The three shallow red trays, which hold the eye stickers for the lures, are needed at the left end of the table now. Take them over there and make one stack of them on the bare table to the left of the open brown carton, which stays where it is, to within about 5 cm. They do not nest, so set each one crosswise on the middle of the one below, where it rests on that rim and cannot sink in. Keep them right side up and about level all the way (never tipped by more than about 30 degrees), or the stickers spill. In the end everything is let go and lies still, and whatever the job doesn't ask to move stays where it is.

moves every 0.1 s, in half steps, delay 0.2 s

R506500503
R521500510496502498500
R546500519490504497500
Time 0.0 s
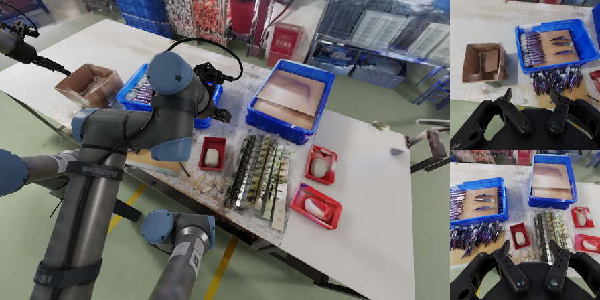C558 R490616357519586547592501461088 L321620427519589542592499461088

R573500530486506495500
R603508535482506496500
R633518538480506496500
R666532531476508498500
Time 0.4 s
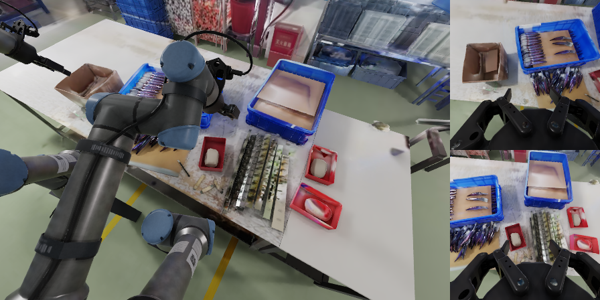C558 R502616361523589540591495458088 L321620427519589542592499461088

R695548520474510499500
R721568501474510503500
R742590475475508507500
R757612442475508511500
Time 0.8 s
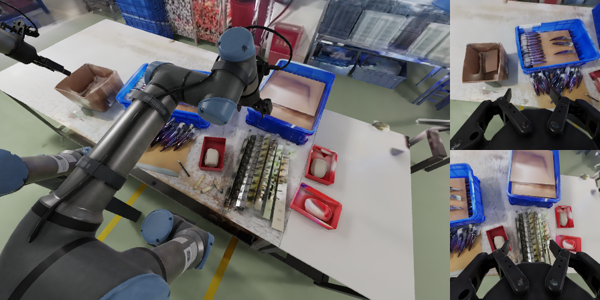C558 R536625365525594524588488455088 L321620427519589542592499461088

R763634409476508514500
R666592431487506509500
R660604408489506511500
R670622377489506513500
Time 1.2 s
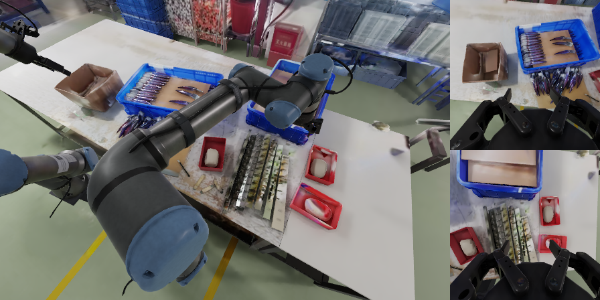C558 R580646352518598509587488452088 L321620427519589542592499461088

R650610389491506511500
R625612378493504511500
R626626356495504514500
R610612369495504512500
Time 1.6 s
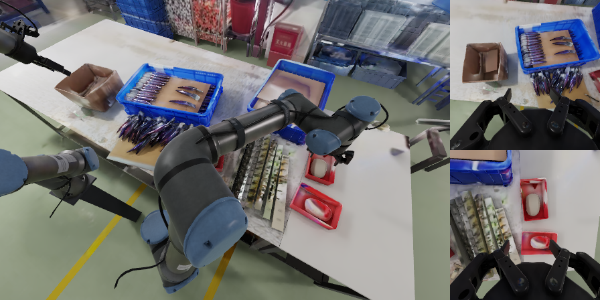C558 R604664335513599504586491450088 L321620427519589542592499461088

R583604378497504510500
R574606371499504510500
R586630336499506514500
R555598375499504510500
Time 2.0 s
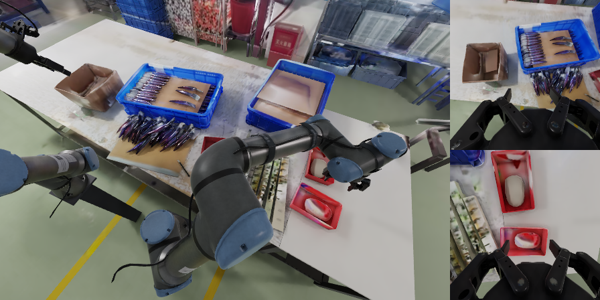C558 R624687308504600500585496448088 L321620427519589542592499461088

R530560423499502506500
R511526467
R505506492
hold
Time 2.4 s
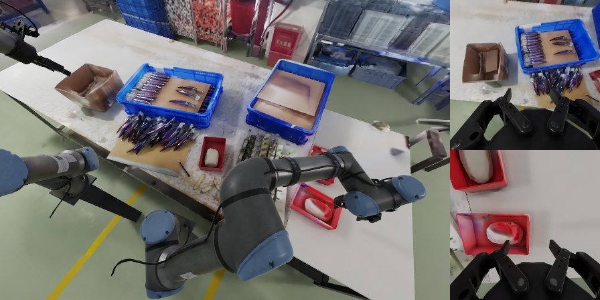C558 R631700291500600500585500447088 L321620427519589542592499461088

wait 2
L504500502
L513500507498506500500
L530502517496512502500
L549504527494518501500
L569510535492522501500
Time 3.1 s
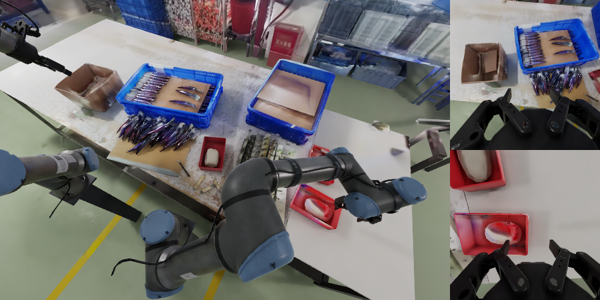C558 R631700291500600500585500447088 L324620428520589540591498458088

L590514542490528503500
L614522544487532505500
L640530543487536507500
L663542537485540506500
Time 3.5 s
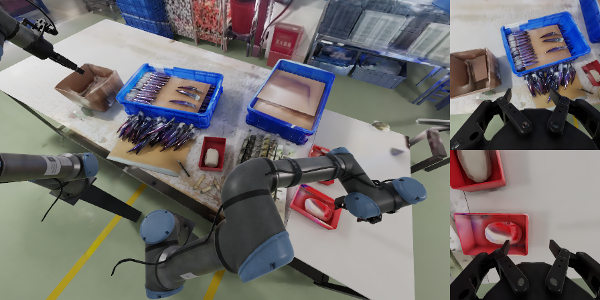C558 R631700291500600500585500447088 L339623435525592531582497443088

L688554526487544509500
L712568508487546511500
L731580482488546515500
L746594455490546515500
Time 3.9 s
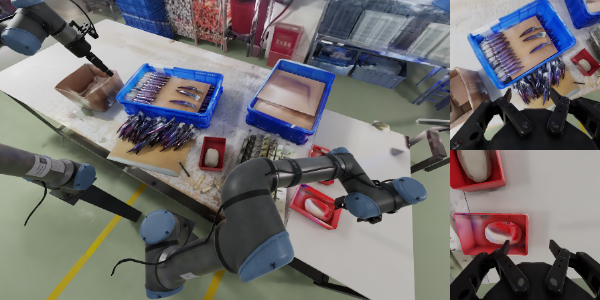C558 R631700291500600500585500447088 L372632440526595516565495424088

L753606424492546517500
L754618394494548515500
L748626363494548517500
L732632335496546516500
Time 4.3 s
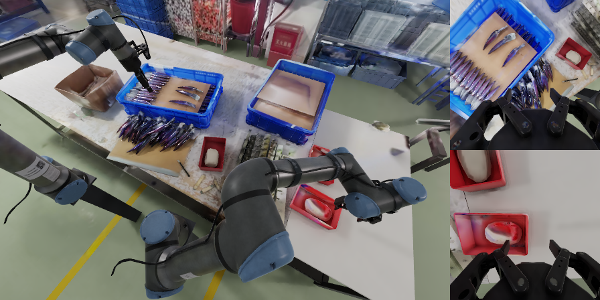C558 R631700291500600500585500447088 L418651428518598503540496408088

L708634315498542516500
L682634302503540514500
L651628303503536514500
L622618310503534512500
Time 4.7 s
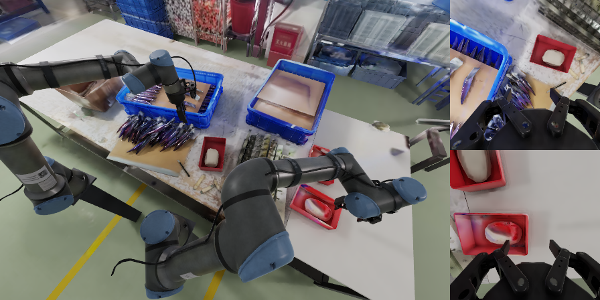C558 R631700291500600500585500447088 L458675395508600498513497401088

L595604327503528510500
L568588352503524506500
L546566388504516504500
L527540432502510504500
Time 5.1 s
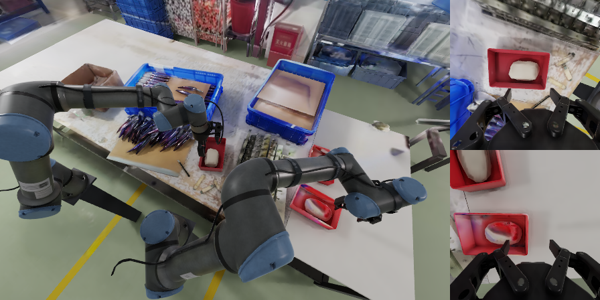C558 R631700291500600500585500447088 L476695362501600499494499400088

L513516473
L503506494
hold
hold
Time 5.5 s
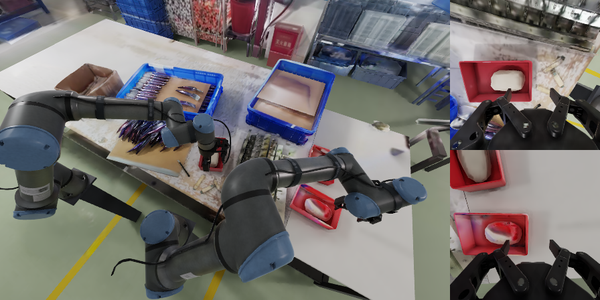C558 R631700291500600500585500447088 L480700354499600500489500401088

hold
L502512498500500500460
L502522496500500500460
L505530494500500500460
L503530494500500500460
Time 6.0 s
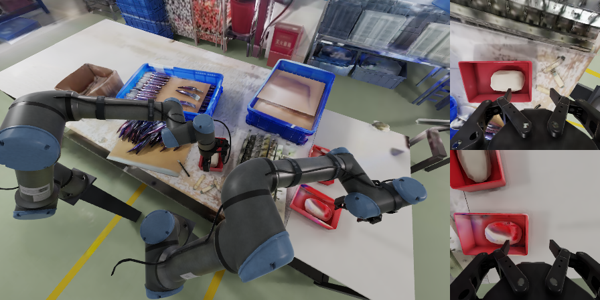C558 R631700291500600500585500447088 L480702354500600500489500401073

L502532496500500500464
L502532498500500500475
L502522498500500500488
L500520498
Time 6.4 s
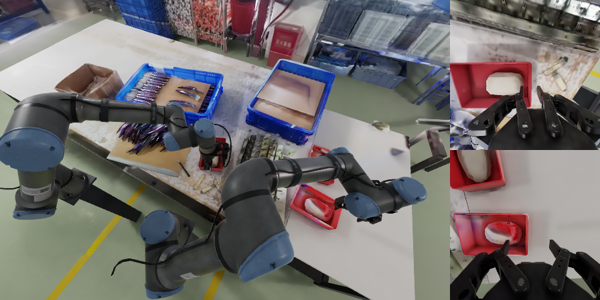C558 R631700291500600500585500447088 L481707353500600500489500401023

L500520500
L500520500
L500518500
L500518500
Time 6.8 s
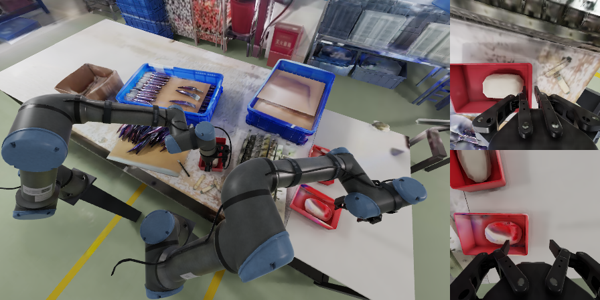C558 R631700291500600500585500447088 L481710353500600500489500401022

L500520500
L500516500
L498516500
L500510500
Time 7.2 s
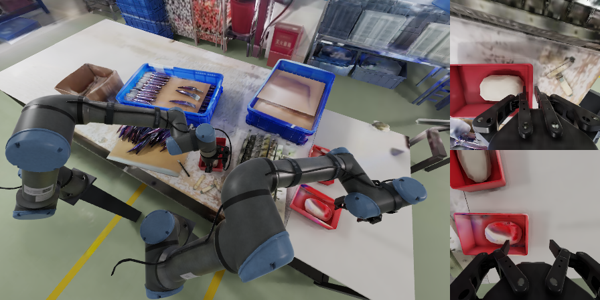C558 R631700291500600500585500447088 L481713353500600500489500401022

L500508500500500500478
L500504500500500500478
L500502500500500500478
L500502500500500500492
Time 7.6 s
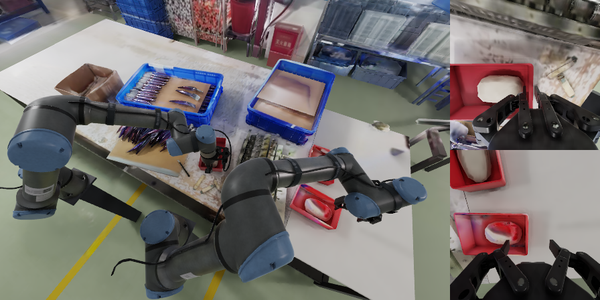C558 R631700291500600500585500447088 L481715353500600500489500401008

L500498500500500500495
L500492500500500500495
L500484500500500500495
L500476500
L502470500
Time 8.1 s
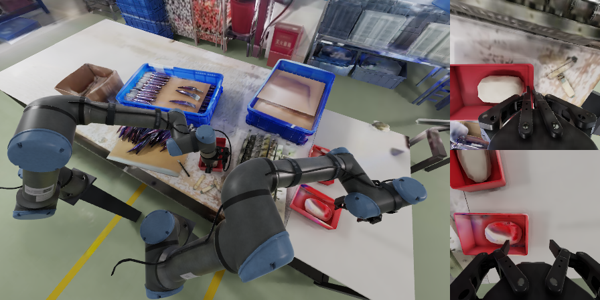C558 R631700291500600500585500447088 L480714353499600500489500401005

L502470500
L502478500
L502488500
L502494500
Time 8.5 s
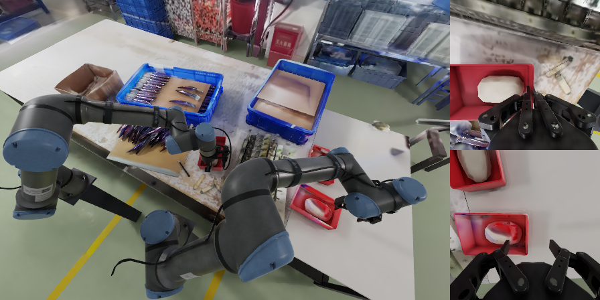C558 R631700291500600500585500447088 L480710353500600500489500401005

L502494500
L502494500
L502494502
L502496502
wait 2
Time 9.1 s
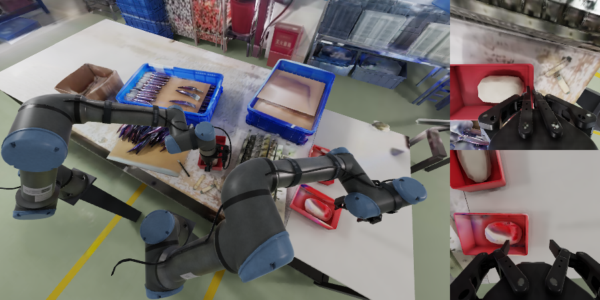C558 R631700291500600500585500447088 L481710353500600500489500401005

L497454506
L482354514
L460264520
L452280517
L469382509
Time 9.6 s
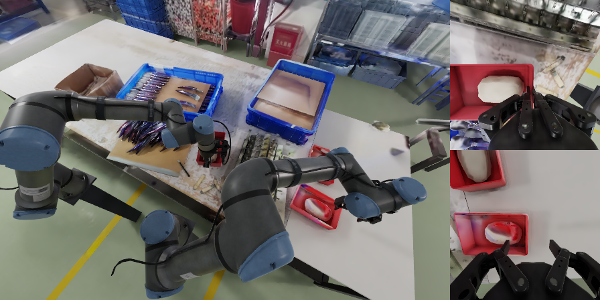C558 R631700291500600500585500447088 L478688355500600500489500401005

L492470503
hold
hold
L500504500
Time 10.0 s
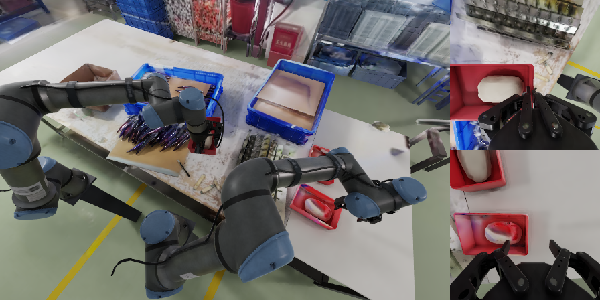C558 R631700291500600500585500447088 L474673356500600500489500401005

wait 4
L499500510
L494498538500496500495
L489494583500490500495
L479490628500484500495
L466486669500480500495
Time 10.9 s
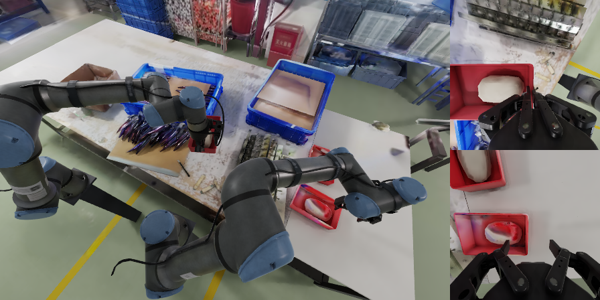C558 R631700291500600500585500447088 L473673362500600500492500400005

L447486704500478500495
L425482733500474500495
L399480757500470500495
L369478772500466500495
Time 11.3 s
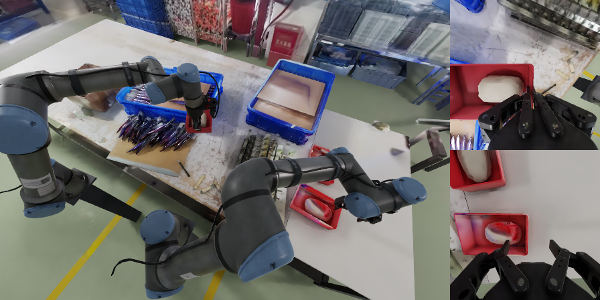C558 R631700291500600500585500447088 L464670397500600500506500400005

L334478780500464500495
L385486679500476500495
L363484675500474500495
L319480696500470500495
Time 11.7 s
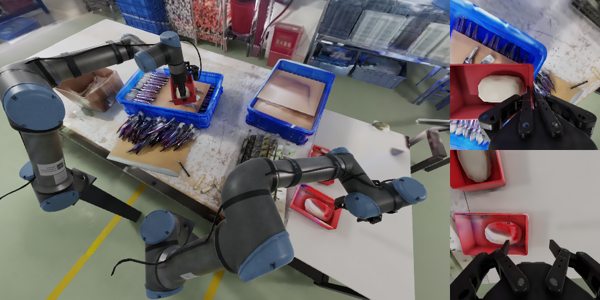C558 R631700291500600500585500447088 L439667444500600500527500404005

L335482674500474500495
L321484656500474500495
L276482666500470500495
L298482646500472500495
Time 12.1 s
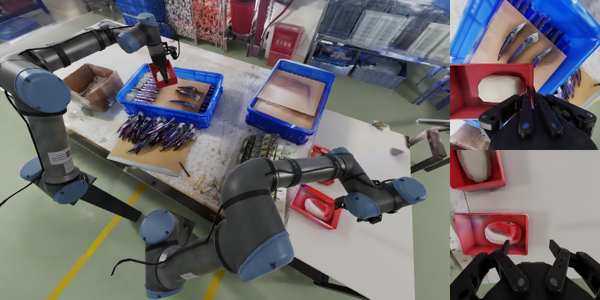C558 R631700291500600500585500447088 L413664471500600500540500408005

L288484621500474500495
L247480616500468500495
L272482603500472500495
L273482575500474500495
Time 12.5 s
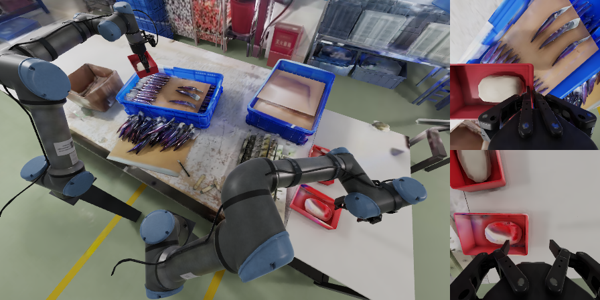C558 R631700291500600500585500447088 L367660500500600500558500419005

L240482561500472500495
L267484554500474500495
L280484529500474500495
L253482512500472500495
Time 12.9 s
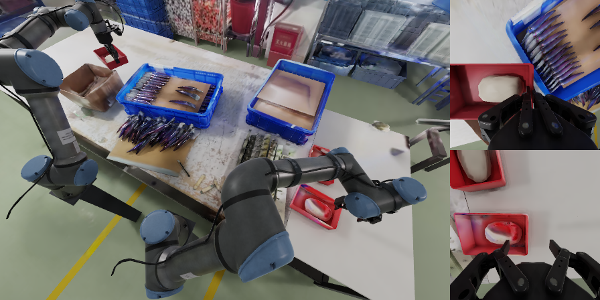C558 R631700291500600500585500447088 L322657513500600500572500431005

L282484509500476500495
L302486491500480500495
L291484478500478500495
L227480459500468498495
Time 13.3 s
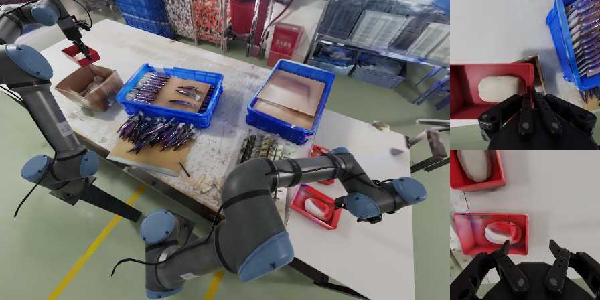C558 R631700291500600500585500447088 L288655514500600500580500440005

L266482449500472498495
L303486445500478500495
L344488450500482500495
L388492458500488500495
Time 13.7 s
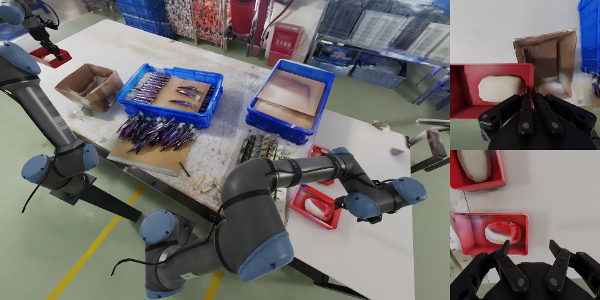C558 R631700291500600500585500447088 L242652506500600500590500456005

L434494473500492500495
L473498489
L494498497
hold
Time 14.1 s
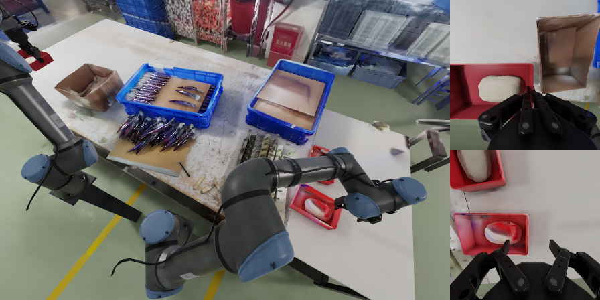C558 R631700291500600500585500447088 L227651500500600500592500462005

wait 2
L483532512
L445614541
L407722567
L390792567
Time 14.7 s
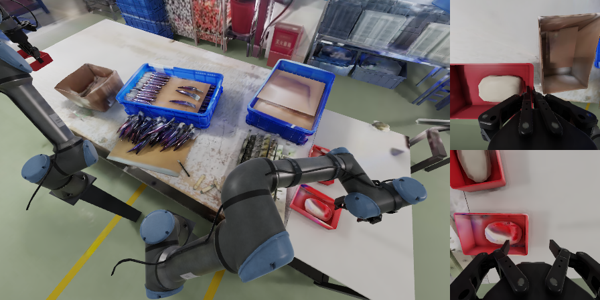C558 R631700291500600500585500447088 L224657503500600500592501462005

L432700537
L448674521
L465626510
L471604507
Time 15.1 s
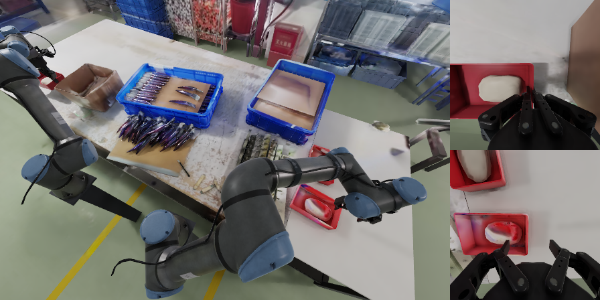C558 R631700291500600500585500447088 L209696512500600500592500462005

L494528499
hold
hold
hold
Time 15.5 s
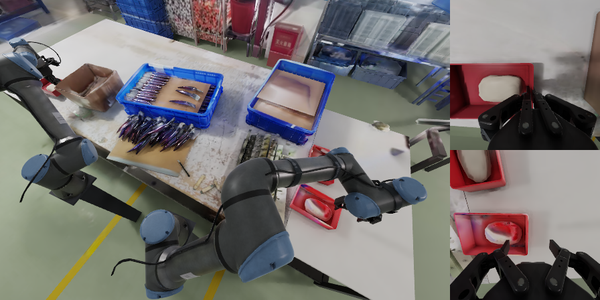C558 R631700291500600500585500447088 L205709513500600500592500462005

L502510500
L500516500
L500520500
L502520500
L502516500
L500514500
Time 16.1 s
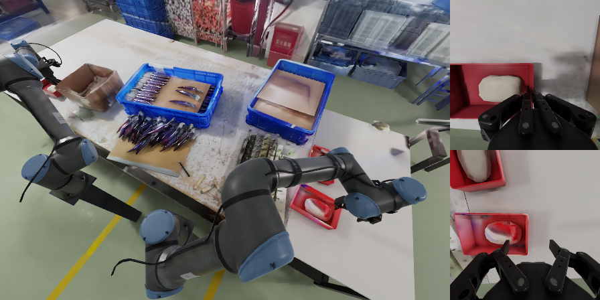C558 R631700291500600500585500447088 L205712513500600500592500462005

L500510500500500500517
L500508500500500500517
L502504500500500500517
L502504500500500498508
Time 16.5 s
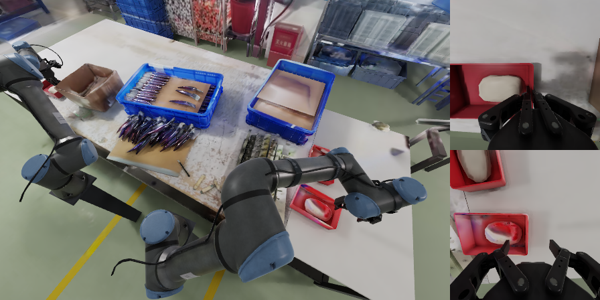C558 R631700291500600500585500447088 L205713513500600500592500462014

L502496500
L500488500
L498478500
L498470500
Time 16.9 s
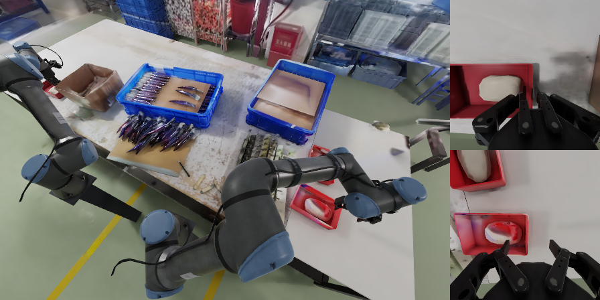C558 R631700291500600500585500447088 L206713513501600500592499462022

L498466502
L498466502
L498468502
L498466500
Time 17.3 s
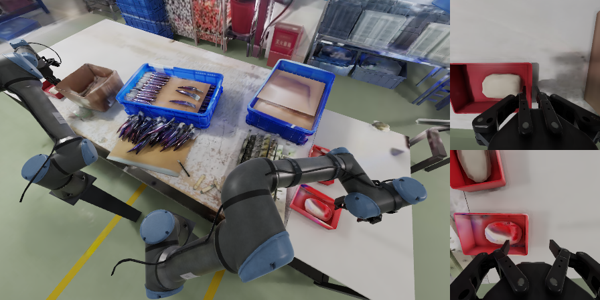C558 R631700291500600500585500447088 L206709513501600500592499462022

L498476500
L498486500
L498494502
L498494502
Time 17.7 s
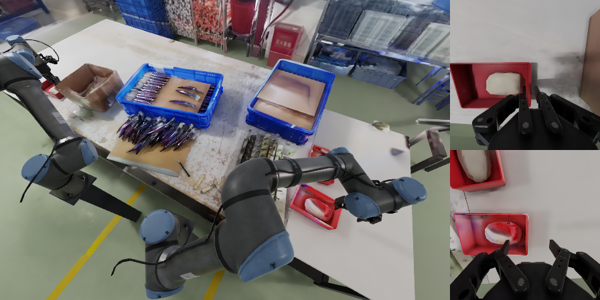C558 R631700291500600500585500447088 L206705513501600500592499462022

L500496502
hold
hold
L513450493
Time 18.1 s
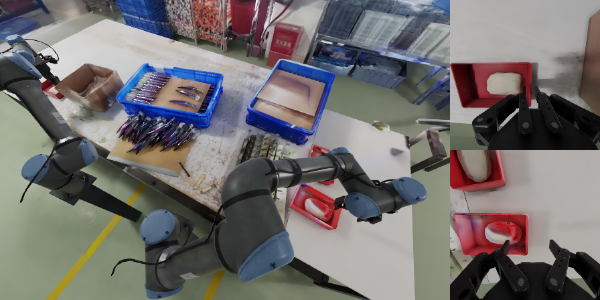C558 R631700291500600500585500447088 L205705513500600500592500462022

L547350477
L581262454
L581278452
L545382471
L513468491
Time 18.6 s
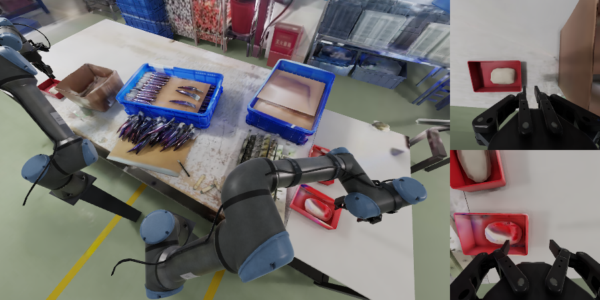C558 R631700291500600500585500447088 L217672506501600500592499462022

hold
hold
hold
R498510500500502500460
R498520500500502500460
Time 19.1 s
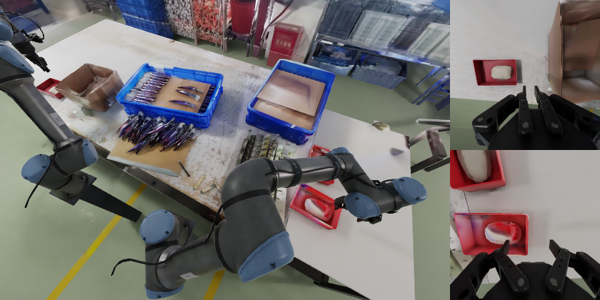C558 R631700291500600500585500447088 L218668505500600500592500462022

R496530500500502500460
R496530502500502500460
R496530502500502500470
R498530502500502500477
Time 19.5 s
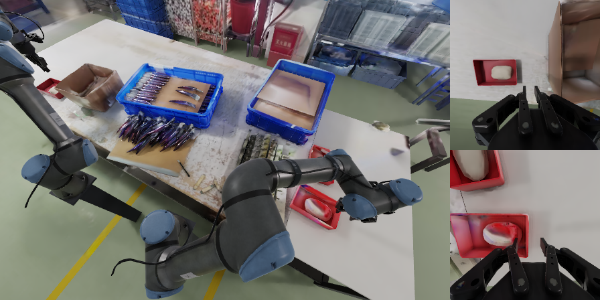C558 R631704291500600500584500446045 L218668505500600500592500462022

R498532502500502500493
R498530502
R500528502
R500526500
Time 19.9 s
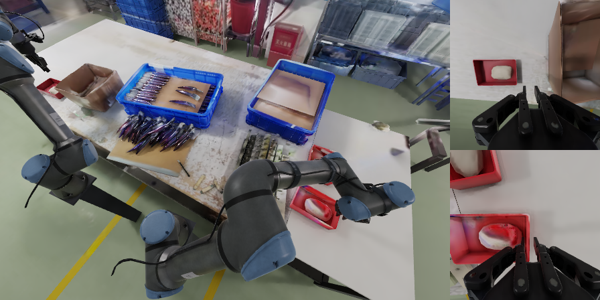C558 R630710291500600500583500444022 L218668505500600500592500462022

R500522500
R498518500
R500512502500500500478
R500508502500500500478
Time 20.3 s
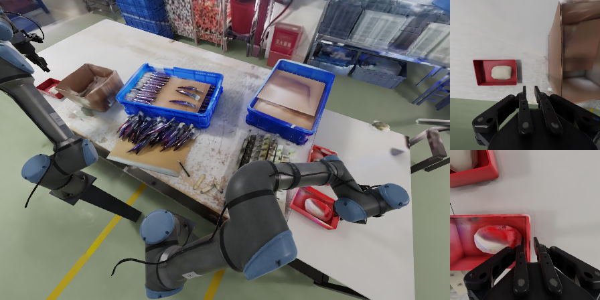C558 R630713291500600500583500444022 L218668505500600500592500462022

R500504500500500500480
R500502500500500500495
R500496500500500500495
R500490500500500500495
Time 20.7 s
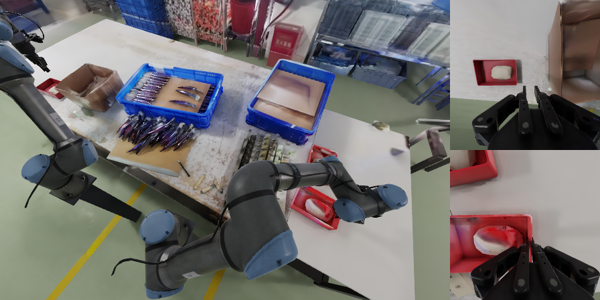C558 R630714291500600500583500444005 L218668505500600500592500462022

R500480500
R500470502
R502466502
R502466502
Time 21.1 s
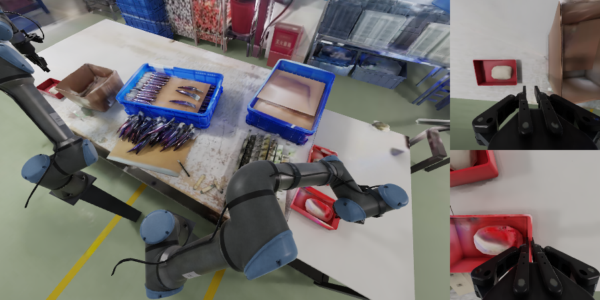C558 R630712291499600500583500444005 L218668505500600500592500462022

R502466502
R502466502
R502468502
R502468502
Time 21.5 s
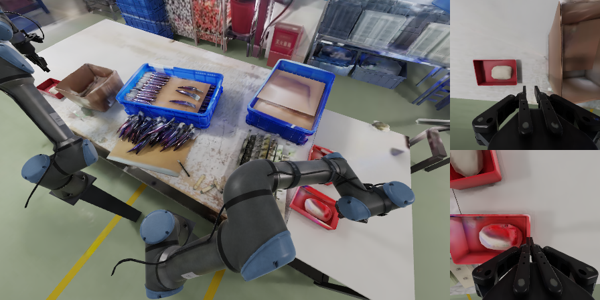C558 R630707291499600500583500444000 L218668505500600500592500462022

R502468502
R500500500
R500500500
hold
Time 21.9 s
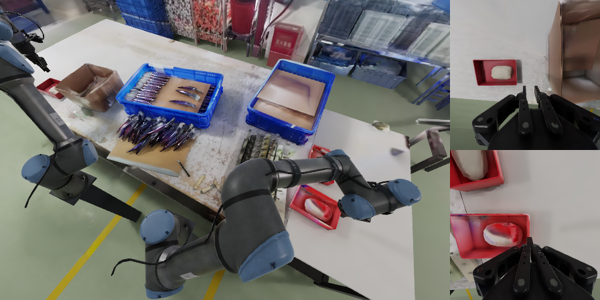C558 R630703291500600500583500444000 L218668505500600500592500462022

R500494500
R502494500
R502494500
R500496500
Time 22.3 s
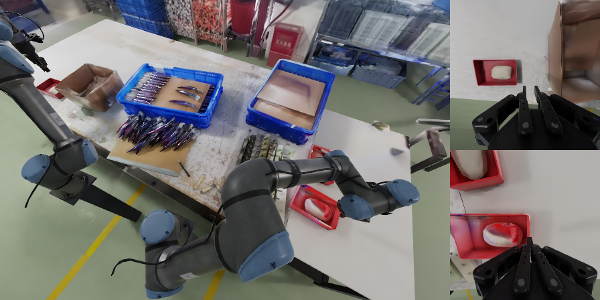C558 R630704291500600500583500444000 L218668505500600500592500462022

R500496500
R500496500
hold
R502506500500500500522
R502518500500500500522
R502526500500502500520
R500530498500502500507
